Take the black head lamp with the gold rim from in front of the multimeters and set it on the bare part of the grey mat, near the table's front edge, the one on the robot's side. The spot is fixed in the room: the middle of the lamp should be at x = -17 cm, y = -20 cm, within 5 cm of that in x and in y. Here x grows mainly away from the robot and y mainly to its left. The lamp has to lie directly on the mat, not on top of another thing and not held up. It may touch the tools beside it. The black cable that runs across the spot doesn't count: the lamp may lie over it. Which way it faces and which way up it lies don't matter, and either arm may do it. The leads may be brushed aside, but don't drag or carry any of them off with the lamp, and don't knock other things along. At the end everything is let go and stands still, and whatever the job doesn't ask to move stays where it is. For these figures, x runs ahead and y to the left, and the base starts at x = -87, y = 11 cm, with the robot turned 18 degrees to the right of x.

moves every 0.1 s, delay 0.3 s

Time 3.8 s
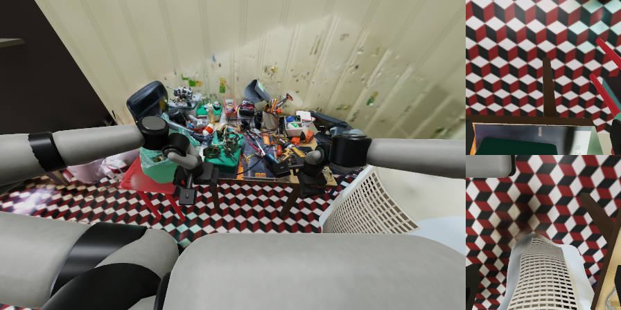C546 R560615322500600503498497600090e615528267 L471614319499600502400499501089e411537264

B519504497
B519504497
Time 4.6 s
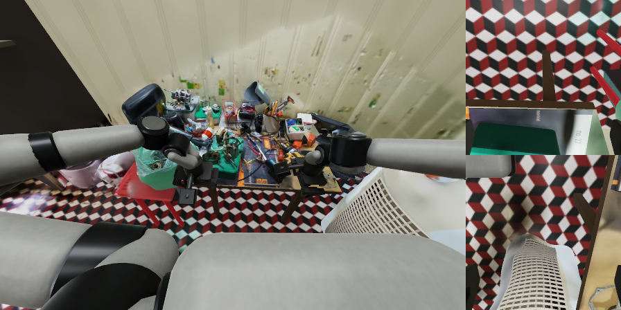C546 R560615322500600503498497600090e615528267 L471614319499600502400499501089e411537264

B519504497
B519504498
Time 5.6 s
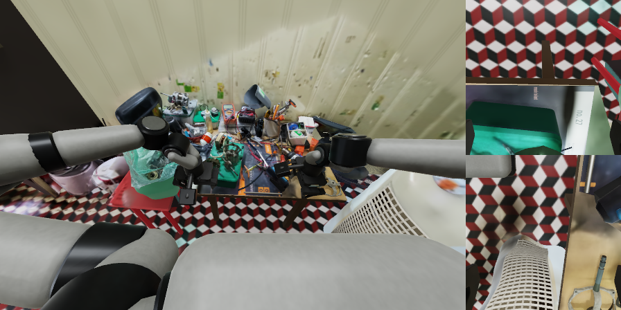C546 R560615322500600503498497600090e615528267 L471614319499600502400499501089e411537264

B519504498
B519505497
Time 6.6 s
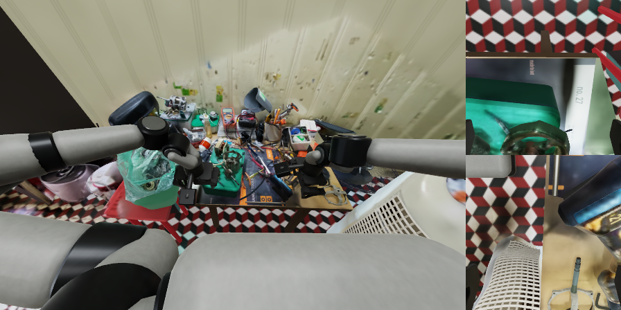C546 R560615322500600503498497600090e615528267 L471614319499600502400499501089e411537264

B519504498
B519504498
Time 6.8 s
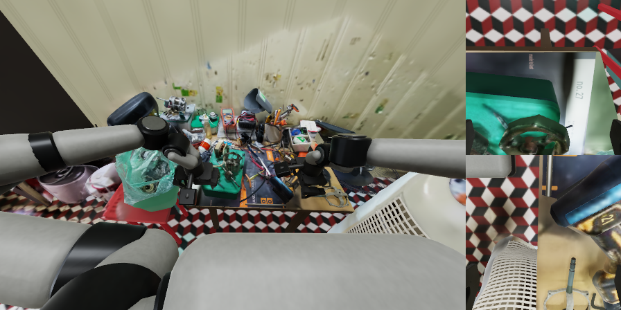C546 R560615322500600503498497600090e615528267 L471614319499600502400499501089e411537264

B519504497
B519504497
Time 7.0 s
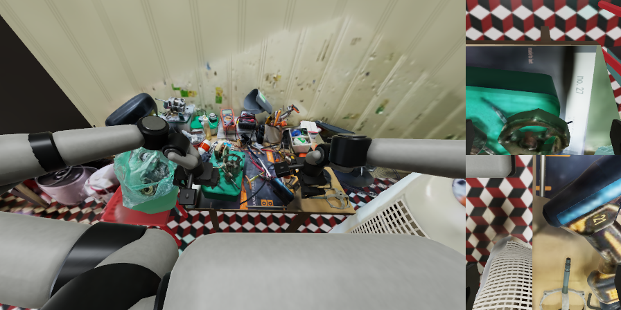C546 R560615322500600503498497600090e615528267 L471614319499600502400499501089e411537264

B518504497
B518504498
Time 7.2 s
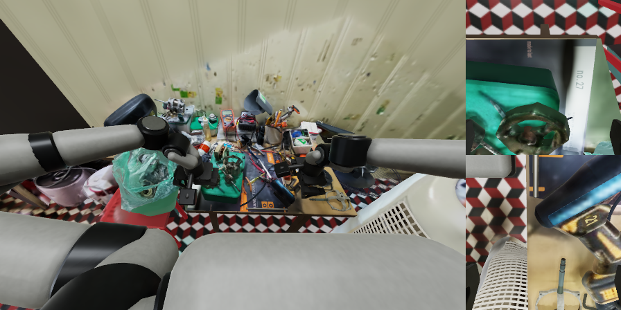C546 R560615322500600503498497600090e615528267 L471614319499600502400499501089e411537264

B518504498
B519504498
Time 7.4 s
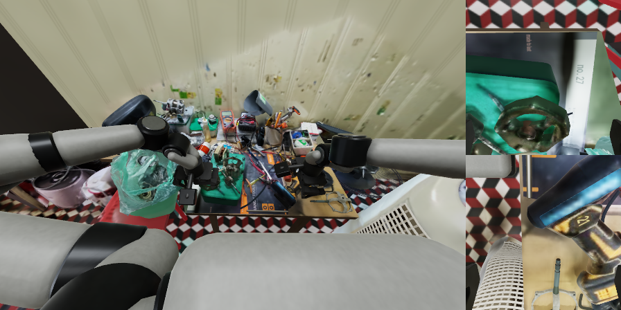C546 R560615322500600503498497600090e615528267 L471614319499600502400499501089e411537264

B519504498
B519504497
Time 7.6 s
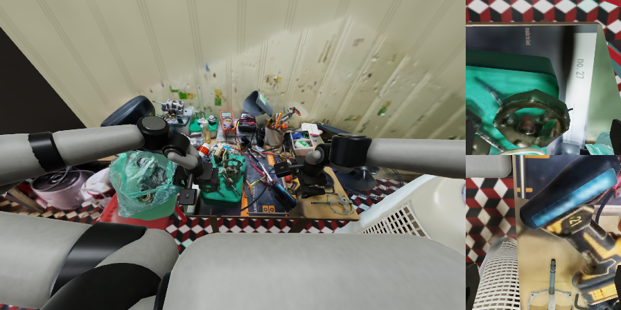C546 R560615322500600503498497600090e615528267 L471614319499600502400499501089e411537264

B519504497
B519504497
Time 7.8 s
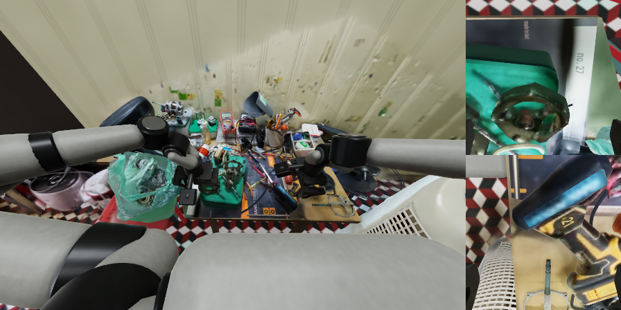C546 R560615322500600503498497600090e615528267 L471614319499600502400499501089e411537264

B519504498
B519504498
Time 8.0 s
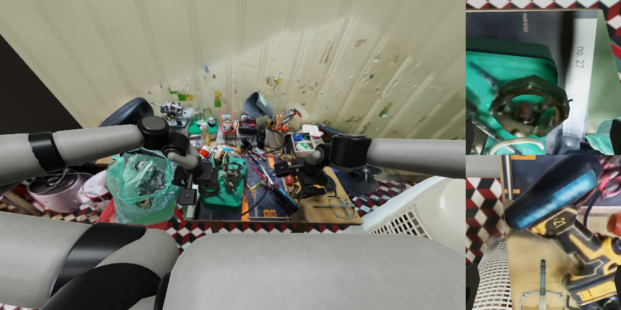C546 R560615322500600503498497600090e615528267 L471614319499600502400499501089e411537264

B519504497
B519505497
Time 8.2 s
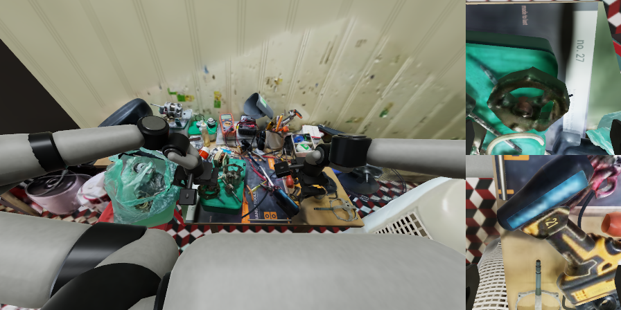C546 R560615322500600503498497600090e615528267 L471614319499600502400499501089e411537264

B519505497
B519505498
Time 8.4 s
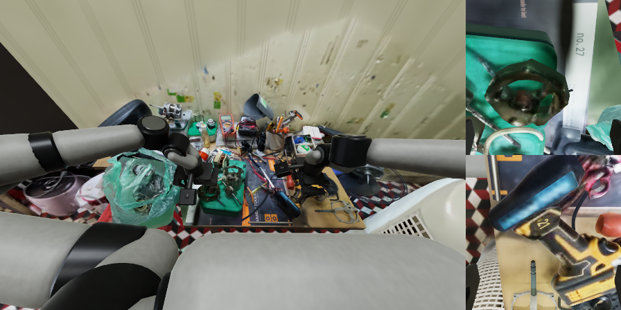C546 R560615322500600503498497600090e615528267 L471614319499600502400499501089e411537264

B519504498
B519504498
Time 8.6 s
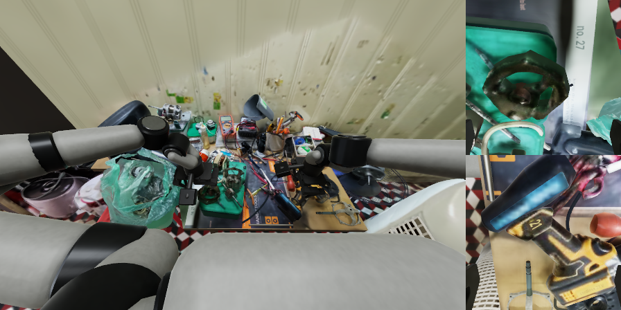C546 R560615322500600503498497600090e615528267 L471614319499600502400499501089e411537264

B519504497
B518504497
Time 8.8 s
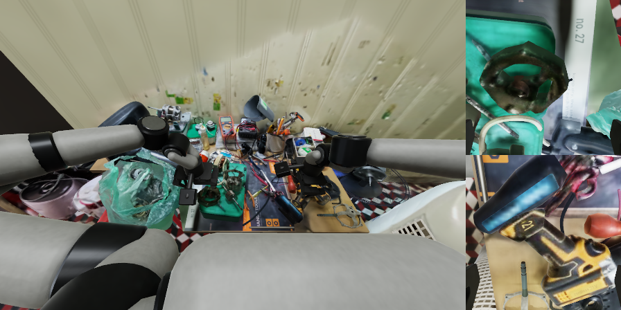C546 R560615322500600503498497600090e615528267 L471614319499600502400499501089e411537264

B518504498
B518504498
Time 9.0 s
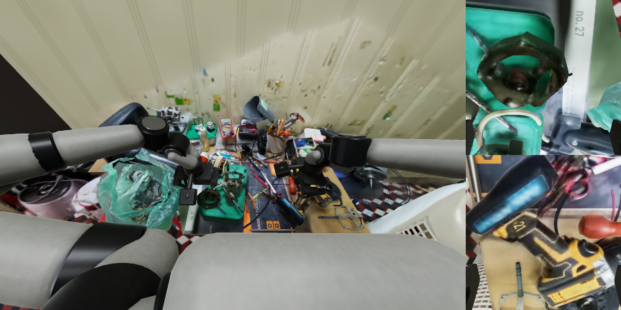C546 R560615322500600503498497600090e615528267 L471614319499600502400499501089e411537264

B514503498
B509502499
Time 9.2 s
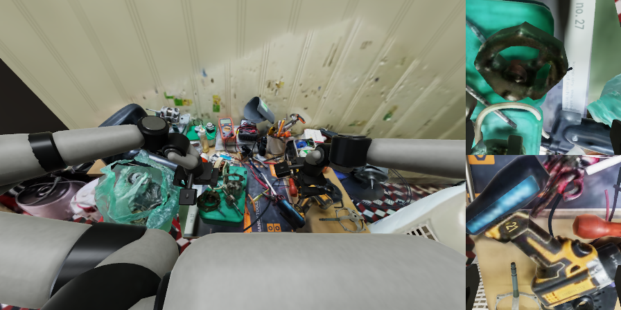C546 R560615322500600503498497600090e615528267 L471614319499600502400499501089e411537264

B505502499
hold
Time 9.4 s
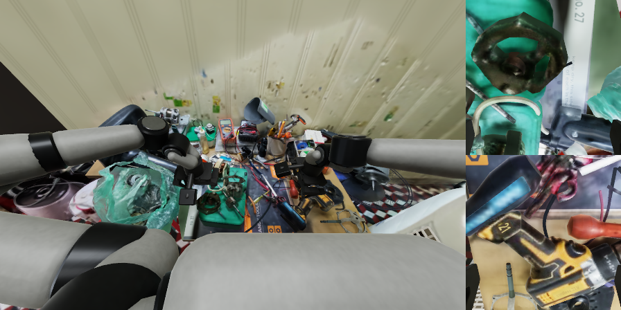C546 R560615322500600503498497600090e615528267 L471614319499600502400499501089e411537264

hold
hold
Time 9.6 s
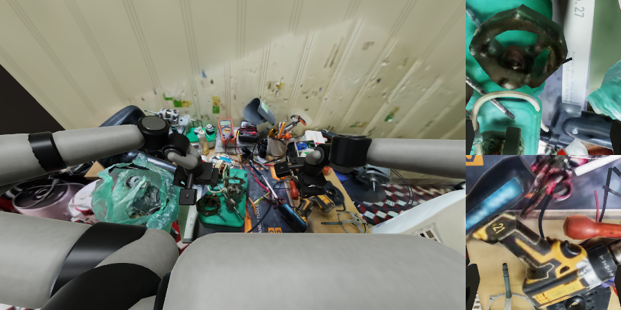C546 R560615322500600503498497600090e615528267 L471614319499600502400499501089e411537264

hold
R494499507500499500477
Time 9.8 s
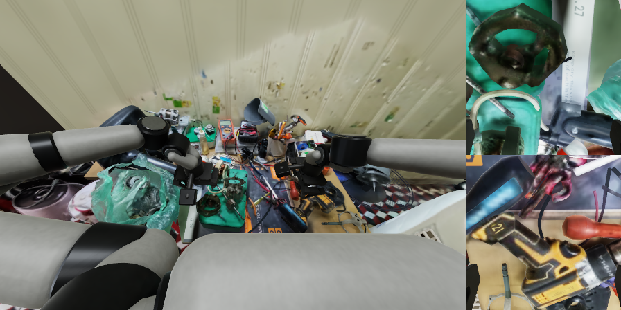C546 R560615322500600503498497600090e615528267 L471614319499600502400499501089e411537264

R488499515501499500477
R481499524502498500490
R478498530502496499500
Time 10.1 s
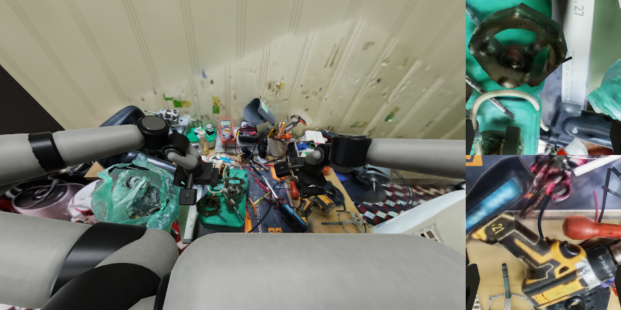C546 R559616322500600503498497600077e615529268 L471614319499600502400499501089e411537264

R476497531502496499500e482505529
R475496531503496500500e481504527
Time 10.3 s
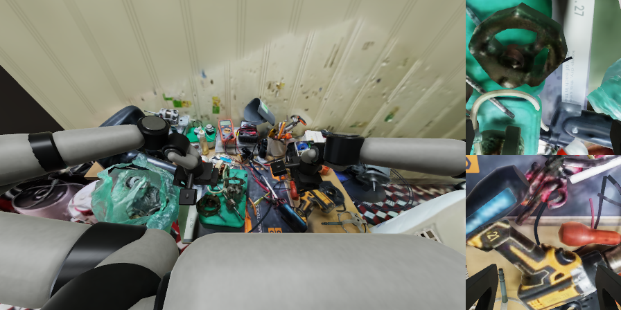C546 R557616324500600503497497600065e614531271 L471614319499600502400499501089e411537264

R475497529503495500500
R474500528503494500500
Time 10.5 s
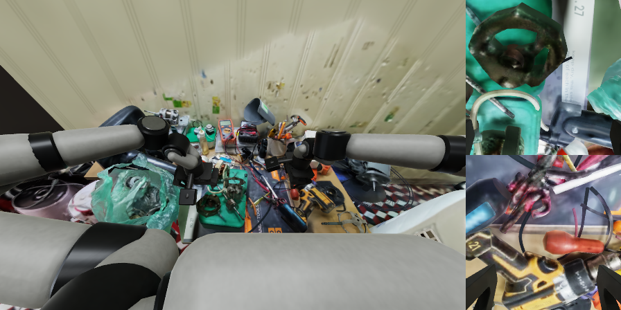C546 R553616331500600504495496600066e611533276 L471614319499600502400499501089e411537264

R482499520502496500500
R481497521502496500500
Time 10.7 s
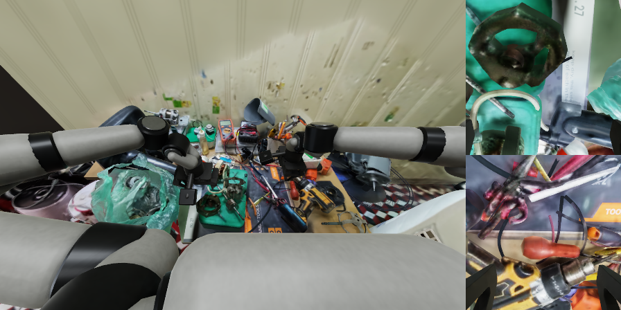C546 R548615337501600507492493599066e607534281 L471614319499600502400499501089e411537264

R479499527502494499500
R475499532503494500500
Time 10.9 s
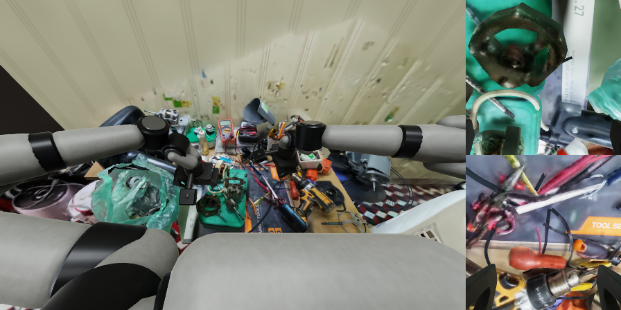C546 R542616342500600508488492599066e603536286 L471614319499600502400499501089e411537264

R480497520503496500500
R482499520503496500500
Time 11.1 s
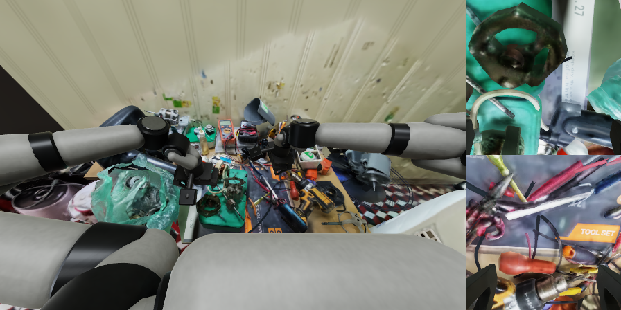C546 R541617345501600508487492599066e601537288 L471614319499600502400499501089e411537264

R480502525502495499500
R476502530503494499500
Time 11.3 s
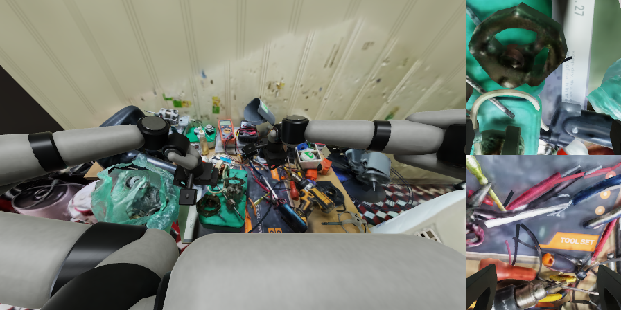C546 R536617351500599511483490598066e597539292 L471614319499600502400499501089e411537264

R480500519502495500500
R481501518501496501500
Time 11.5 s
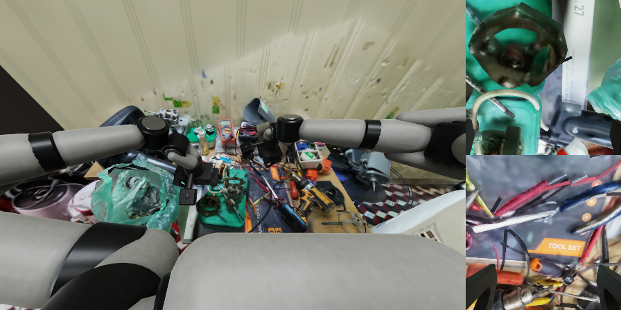C546 R533618357501599513480488597066e593540295 L471614319499600502400499501089e411537264

R480505524502496500500
R477506530503495499500
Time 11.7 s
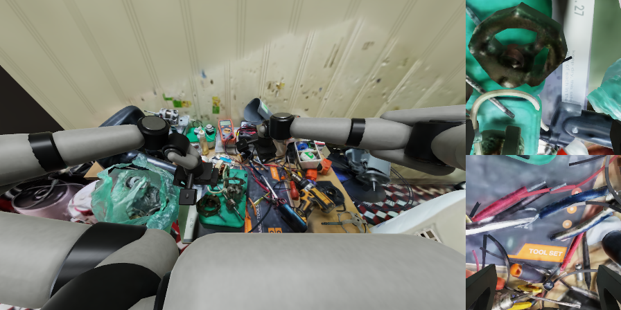C546 R527618361500599515476486596066e589541297 L471614319499600502400499501089e411537264

R479505515501495500500
R481507515500497501500
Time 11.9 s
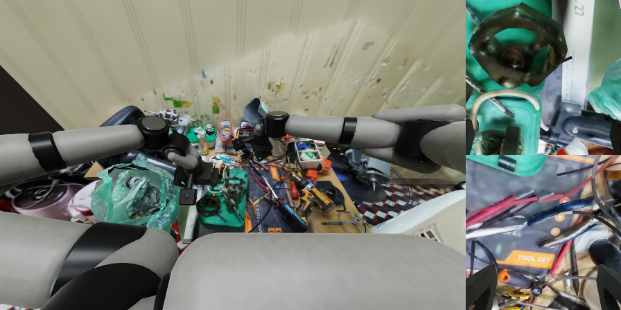C546 R526618367501599517475484595066e585543300 L471614319499600502400499501089e411537264

R481511523501497500500
R478514527501497500500
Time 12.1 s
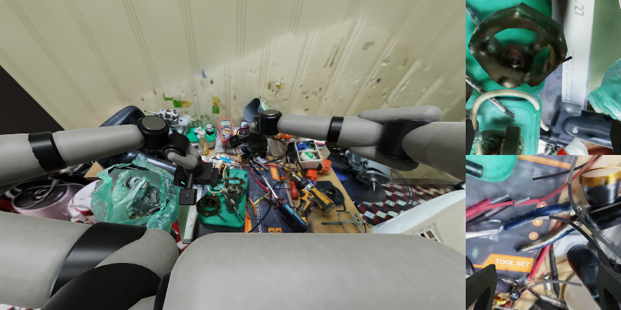C546 R522619370500598518471483594066e581544301 L471614319499600502400499501089e411537264

R480509514500497500500
R483512511
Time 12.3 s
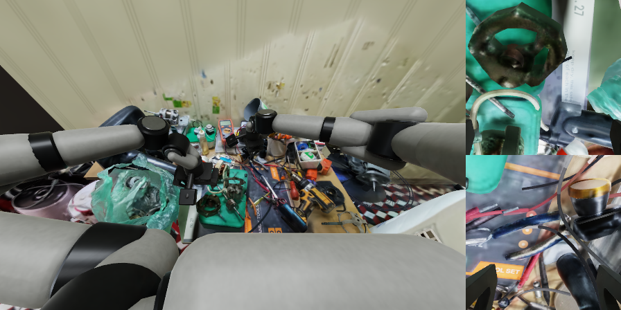C546 R519621374500598519470482594066e577546303 L471614319499600502400499501089e411537264

R487516513
R489519512
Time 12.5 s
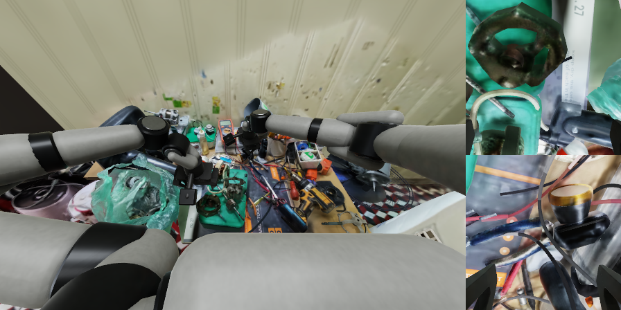C546 R515623379500598519468482593066e572548305 L471614319499600502400499501089e411537264

R487514508
R488509508501498501500
